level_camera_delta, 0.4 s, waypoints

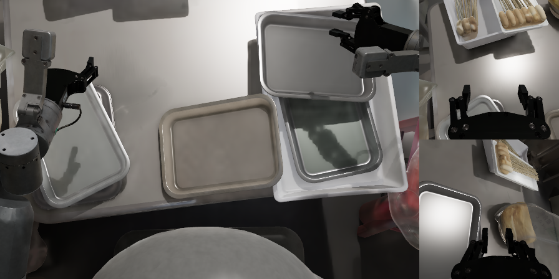R 230 972 408, -72 49 49, 5 -67 74, 26. L -246 974 338, 9 60 79, 99 2 -12, 69. Camera 1200, 0 98 20, 100 0 0

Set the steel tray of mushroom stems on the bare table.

R468509504519460471499
